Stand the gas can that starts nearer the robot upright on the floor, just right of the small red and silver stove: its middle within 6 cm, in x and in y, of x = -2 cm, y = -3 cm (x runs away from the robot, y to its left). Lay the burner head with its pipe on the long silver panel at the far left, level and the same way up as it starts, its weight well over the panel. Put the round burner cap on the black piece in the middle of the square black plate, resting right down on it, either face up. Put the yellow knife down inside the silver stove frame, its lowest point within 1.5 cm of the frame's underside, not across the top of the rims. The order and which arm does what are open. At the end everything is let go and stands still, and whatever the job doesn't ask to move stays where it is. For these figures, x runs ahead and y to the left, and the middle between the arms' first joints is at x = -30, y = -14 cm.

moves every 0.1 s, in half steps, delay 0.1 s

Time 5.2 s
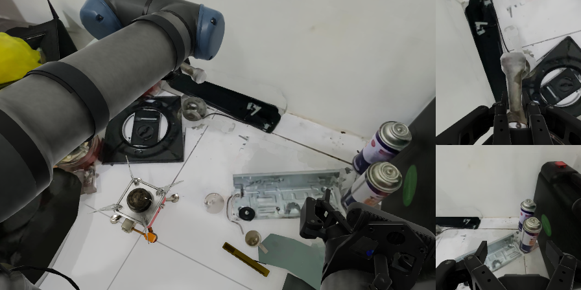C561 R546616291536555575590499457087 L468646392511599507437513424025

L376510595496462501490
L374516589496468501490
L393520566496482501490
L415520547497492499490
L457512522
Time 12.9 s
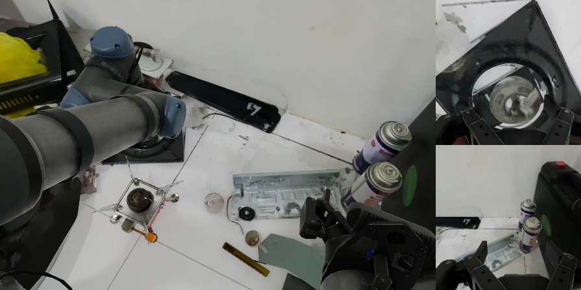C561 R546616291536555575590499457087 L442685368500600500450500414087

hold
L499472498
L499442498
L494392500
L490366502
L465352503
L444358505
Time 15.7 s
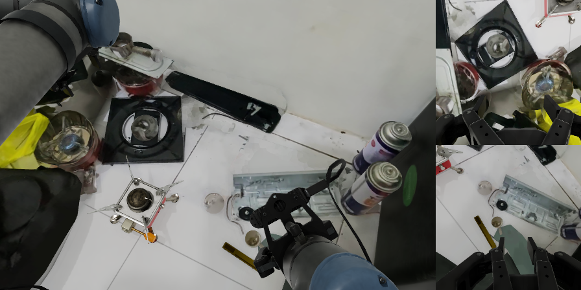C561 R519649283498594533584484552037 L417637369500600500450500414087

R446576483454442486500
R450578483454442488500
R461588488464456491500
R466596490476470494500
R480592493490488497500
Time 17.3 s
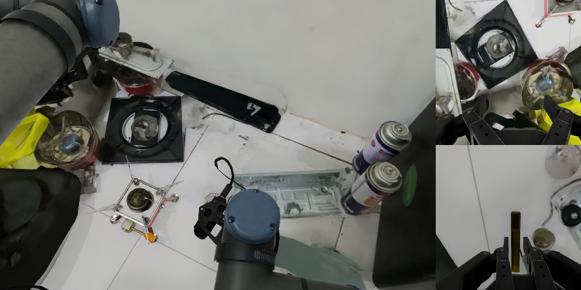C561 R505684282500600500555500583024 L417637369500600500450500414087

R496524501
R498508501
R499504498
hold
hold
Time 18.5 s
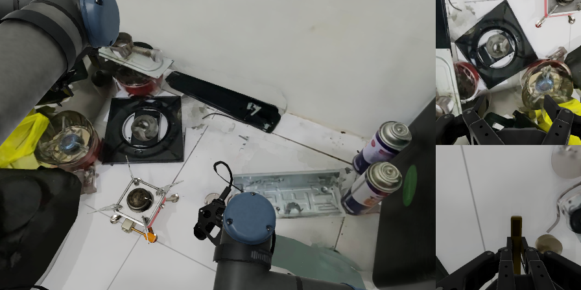C561 R504689283500600500556500583016 L417637369500600500450500414087

R500500500500500500484
R500472500
R501444502
R513418527502484499490
R525420552502470499490
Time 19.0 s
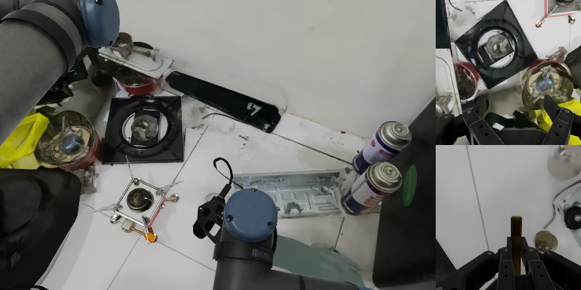C561 R504683283500600499555501583016 L417637369500600500450500414087

R545444592502444499490
R558470613500432500490
R566494627500422500490
R566498627500424500490
R552510602500450500490
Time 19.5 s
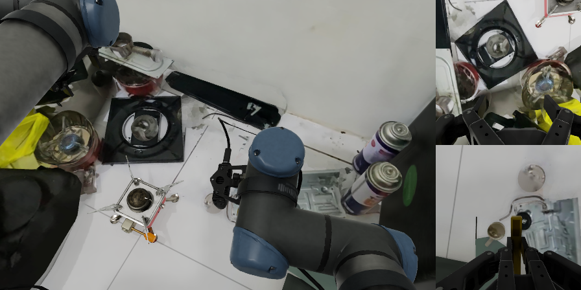C561 R516673307500600500506500600016 L417637369500600500450500414087

R541518581500476500490
R520518539
R512508519
hold
hold
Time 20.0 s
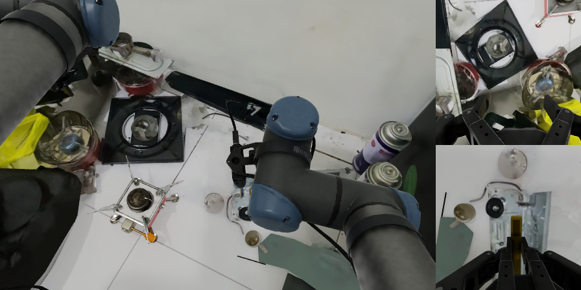C561 R522676317500600500496500600016 L417637369500600500450500414087

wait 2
R500522500
R500542500500502500490
R500558500
R500552500
R500536500
R499520498
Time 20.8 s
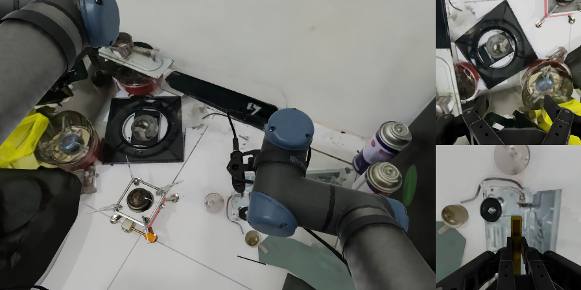C561 R522685317500600500497500600016 L417637369500600500450500414087

R499508498498502501514
R499506498498502501510
R500502500500500500510
hold
hold
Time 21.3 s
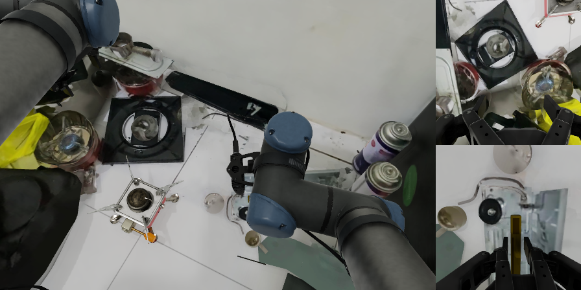C561 R522687317500600500497500600025 L417637369500600500450500414087

hold
hold
R500472500
R500444500
R512396502499500498540
R524372501499502496540
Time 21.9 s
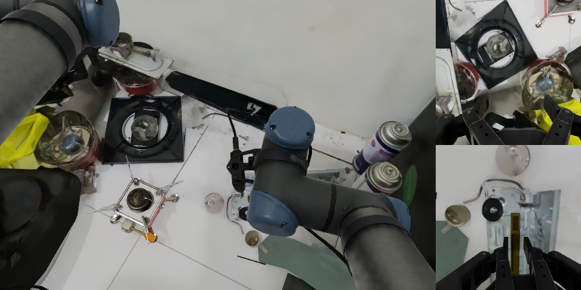C561 R522678317500600500497500600027 L417637369500600500450500414087

R558362499501502491540
R583374497502502488540
R604384495501502487533
R604386497499502487520
R616400494500502485507
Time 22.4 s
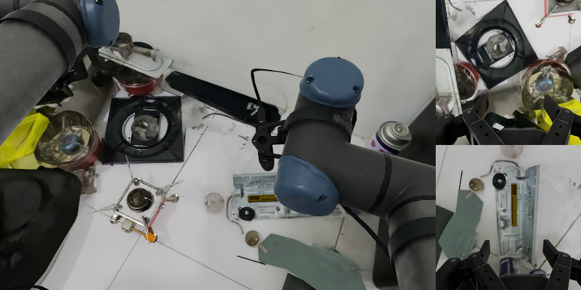C561 R539650316508600500499500600087 L417637369500600500450500414087

R625414495500502485500
R639448492500502485500
R644472494501502487500
R623496494500500489500
R595502496501500491500
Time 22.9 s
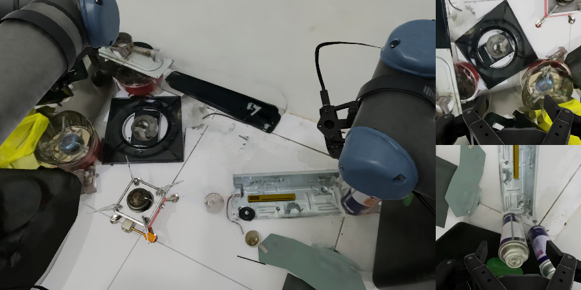C561 R569639315519598500500500600087 L417637369500600500450500414087

R547504499
R522504500
hold
hold
hold
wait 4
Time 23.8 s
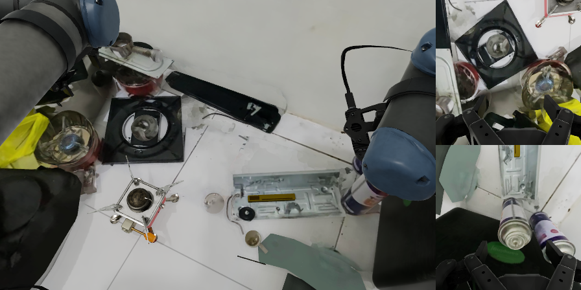C561 R575639315521598500500500600087 L417637369500600500450500414087

R504530500
R512560502
R517580500
R518574501
R513548499
R506528500
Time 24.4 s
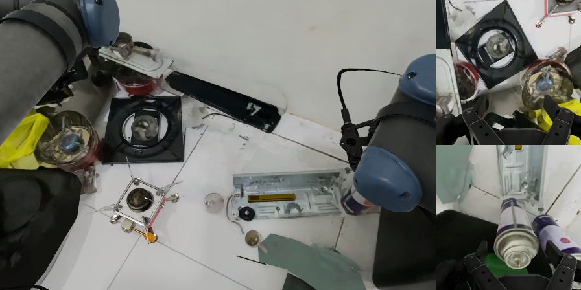C561 R578652315521598500500500600087 L417637369500600500450500414087

R502508499
hold
R500500500500502500460
R500498500500502500460
R502498499500502500460
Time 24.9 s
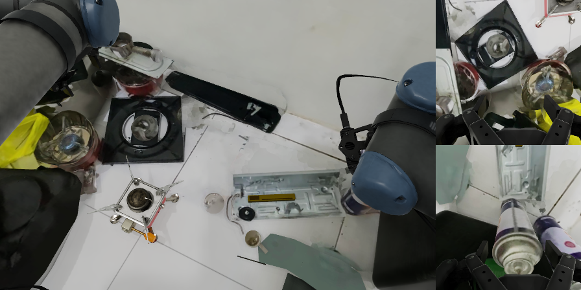C561 R578654315521598500500500600078 L417637369500600500450500414087

R500496500500500500460
R501494502500500500460
R501494504500500500460
R501494502
R501496502
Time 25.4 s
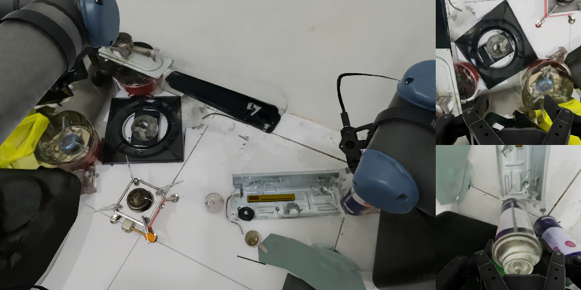C561 R578654314521598499500500600070 L417637369500600500450500414087

hold
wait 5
R504472500
R509444501
R468430491
R425440480
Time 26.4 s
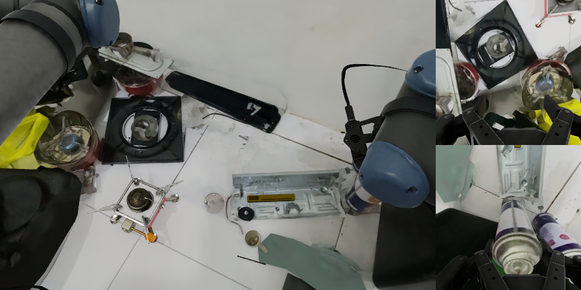C561 R578648315521598500500500600070 L417637369500600500450500414087

R376466470
R364486466
R351502462
R353502462
R353504460
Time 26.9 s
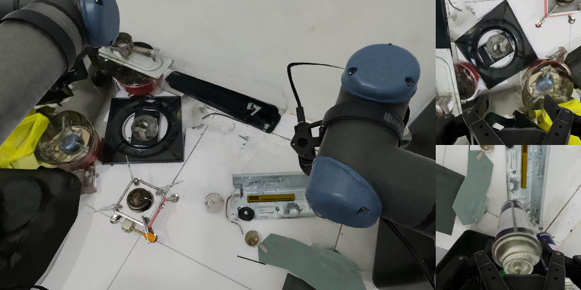C561 R548641307521598500500500600070 L417637369500600500450500414087

R353504460
R351504461
R351504462
R353506462
R353506460
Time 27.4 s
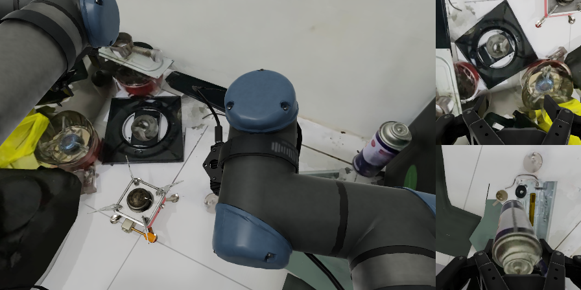C561 R518642300521598500500500600070 L417637369500600500450500414087

R355514461
R358522462
R387528472
R414526478
R460516490
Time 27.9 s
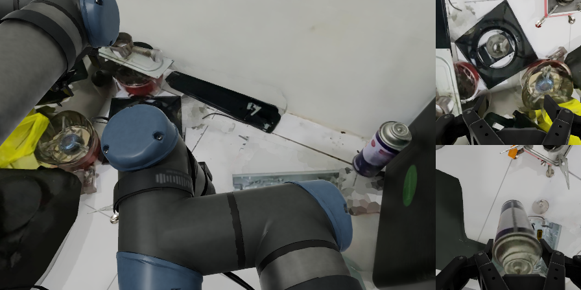C561 R488645292521598500500500600070 L417637369500600500450500414087

R481508495
R501502502
hold
R503524501
R504546500
R506548498
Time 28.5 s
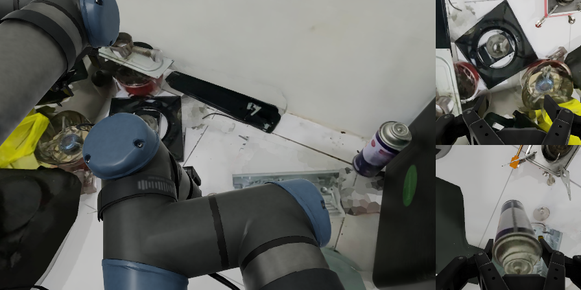C561 R484650291521598500500500600070 L417637369500600500450500414087

R504528499
R502510499500500500517
R502506499500500500517
R502504499500500500517
R502504499500500500512
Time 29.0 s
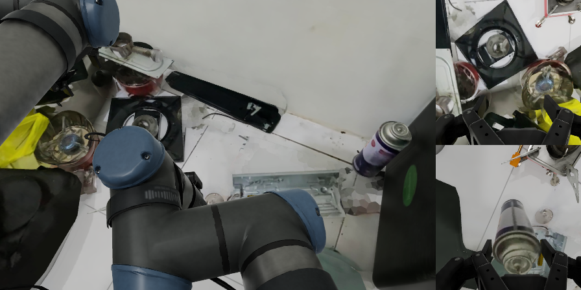C561 R484653291521598500500500600081 L417637369500600500450500414087

hold
hold
hold
hold
R496480500
R491458499
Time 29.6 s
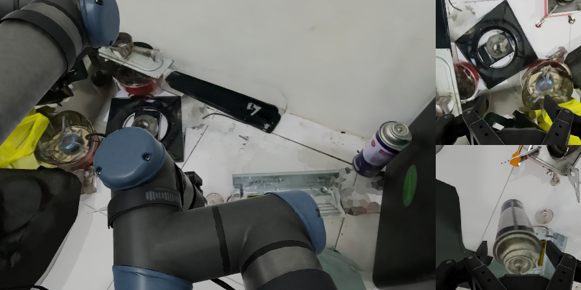C561 R485653291521598500500500600087 L417637369500600500450500414087

R483422500
R479406502
R479408502
R483422500
R489456500
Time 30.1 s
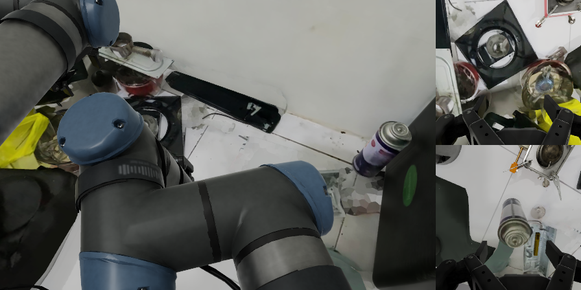C561 R481637291521598500500500600087 L417637369500600500450500414087

R494478500
hold
hold
hold
hold
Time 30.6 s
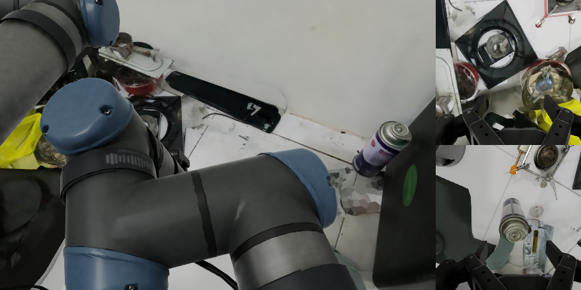C561 R480633291521598500500500600087 L417637369500600500450500414087

hold
hold
hold
hold
hold
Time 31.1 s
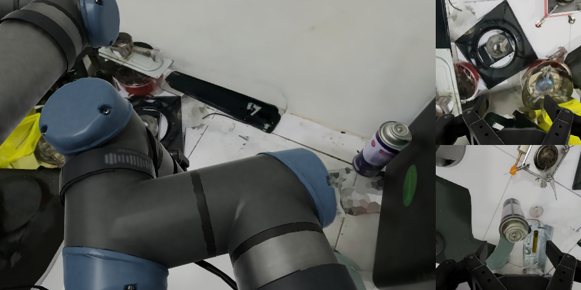C561 R480633291521598500500500600087 L417637369500600500450500414087

hold
hold
hold
hold
hold
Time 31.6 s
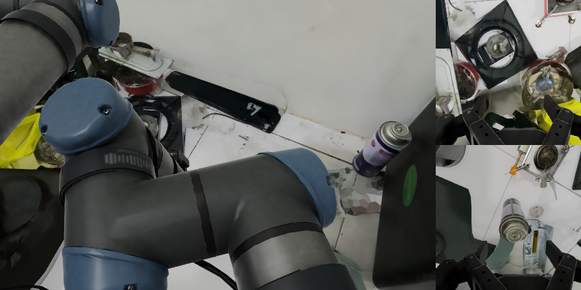C561 R480633291521598500500500600087 L417637369500600500450500414087

done
